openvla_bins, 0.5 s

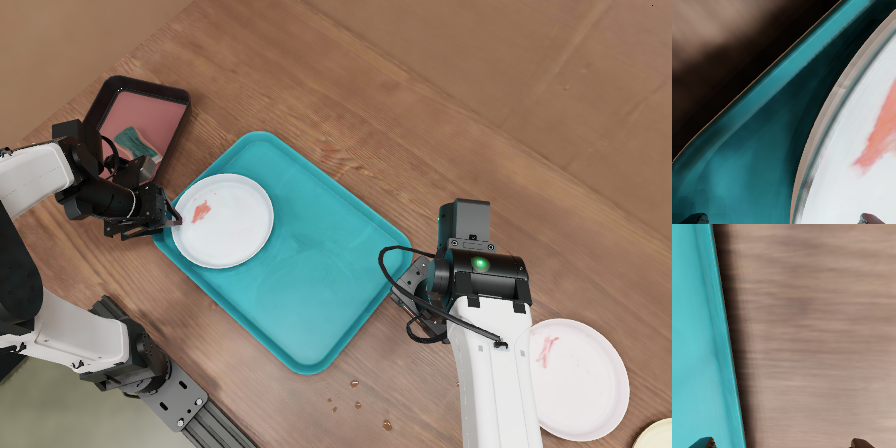R 117 120 651, -14 27 95, 71 70 -9, 38. L -300 0 778, 37 28 89, 91 -31 -28, 42. Camera 761, 0 -36 -93

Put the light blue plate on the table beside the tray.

117 120 131 126 126 121 102 128 128 128 128 128 128 114
